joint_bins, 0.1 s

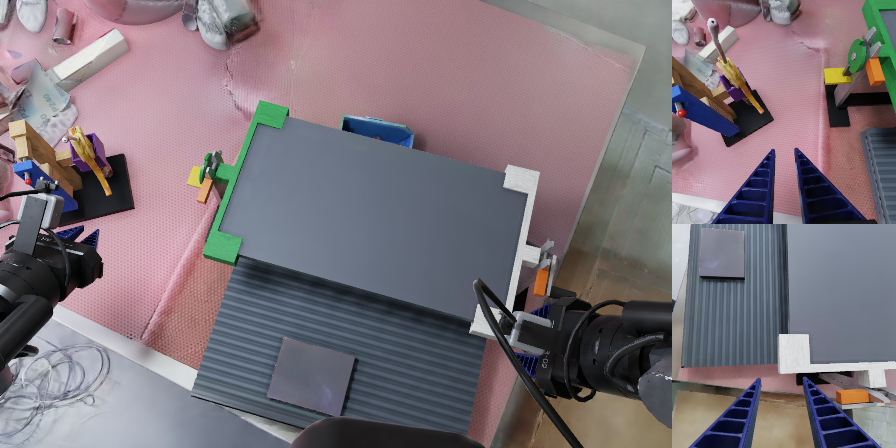R joints -70 -106 69 -133 -109 45 -134, 298 -211 232, 17 47 -87, 98 -14 12, 43. L joints -71 123 -97 -132 31 19 19, 370 410 228, 72 -4 -70, -11 -99 -5, 22. Camera 137 17 1105, 31 4 -95, 13 -99 0

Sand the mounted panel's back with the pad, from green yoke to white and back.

128 132 128 123 130 126 136 118 120 130 119 126 118 136 114 100
